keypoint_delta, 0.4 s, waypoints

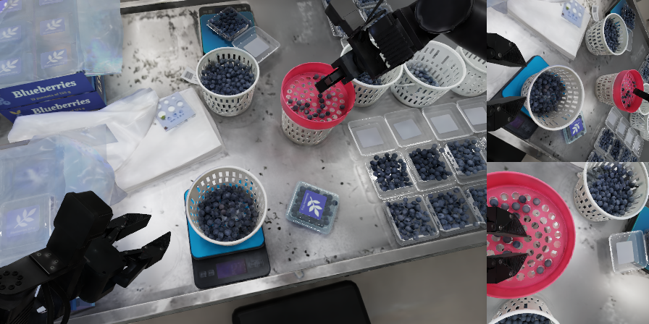R 215 649 512, -22 93 30, 80 0 60, 23. L -148 555 118, 40 77 50, 79 0 -62, 44. Camera 826, 1 91 41, 100 -1 0

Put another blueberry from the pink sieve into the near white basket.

R496528500496499499503499504 L500500500503500497496500502
